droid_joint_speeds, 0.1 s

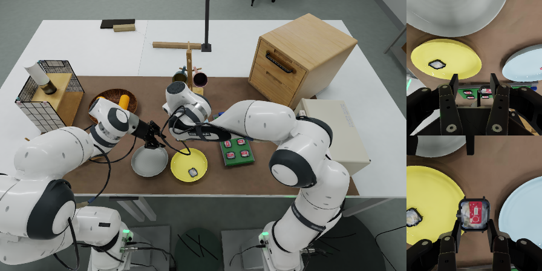R joints 27 16 20 -106 -10 120 -37, 418 63 114, 0 -3 -100, 100 2 -1, 37. L joints -5 -18 -11 -151 -58 127 -66, 387 161 125, 0 -64 -76, 100 1 -1, 48. Camera -156 -12 1037, 53 -2 -85, -1 -100 2

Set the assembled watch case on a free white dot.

[-0.15, -0.10, -0.07, -0.13, 0.06, 0.04, -0.29, 1.00, -0.03, 0.13, -0.03, 0.12, 0.11, -0.14, 0.20, 0.45]
